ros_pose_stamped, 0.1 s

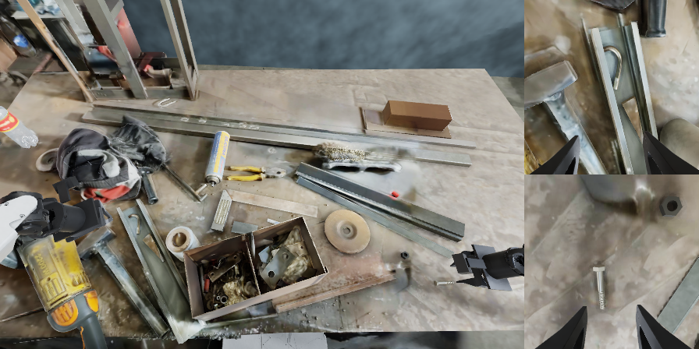R 299 -466 77, 1 27 -96, 100 -3 0, 38. L 407 483 168, 29 -6 -96, 37 -91 17, 50. Base. Head 0 58. Camera 160 61 807, 53 0 -85, 0 -100 0
right_pose: {position: {x: 0.2995, y: -0.4664, z: 0.0773}, orientation: {x: -0.711, y: -0.690, z: -0.100, w: 0.093}}
right_gripper: {position: 0.0381}
left_pose: {position: {x: 0.4071, y: 0.4832, z: 0.1685}, orientation: {x: 0.968, y: 0.201, z: 0.135, w: 0.060}}
left_gripper: {position: 0.0496}
base: {forward: 0.0000, left: 0.0000, turn_left: 0.000}
head: {pan: 0.000, tilt: 1.017}

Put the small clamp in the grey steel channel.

right_pose: {position: {x: 0.2895, y: -0.4657, z: 0.0658}, orientation: {x: -0.706, y: -0.694, z: -0.100, w: 0.098}}
right_gripper: {position: 0.0384}
left_pose: {position: {x: 0.3882, y: 0.4926, z: 0.1737}, orientation: {x: 0.972, y: 0.187, z: 0.134, w: 0.054}}
left_gripper: {position: 0.0500}
head: {pan: 0.000, tilt: 1.019}
